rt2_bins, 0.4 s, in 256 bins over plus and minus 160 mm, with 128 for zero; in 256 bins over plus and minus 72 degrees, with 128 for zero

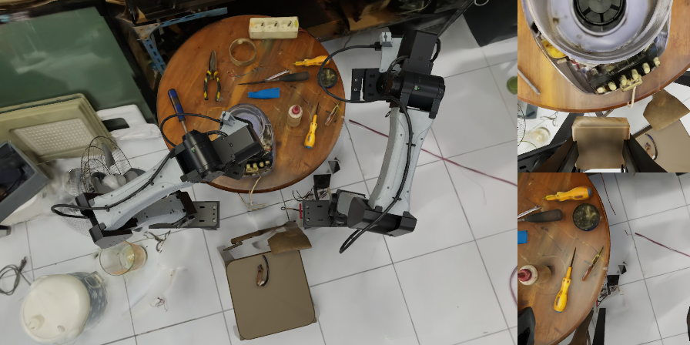R 279 -270 303, 47 2 -88, 2 -100 -1, 98. L 118 76 231, 27 -10 -96, -32 -95 1, 28. Camera -89 2 1104, 19 0 -98, -1 -100 0

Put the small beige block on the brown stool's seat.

0 128 128 128 128 128 128 0 67 85 80 129 128 86 213
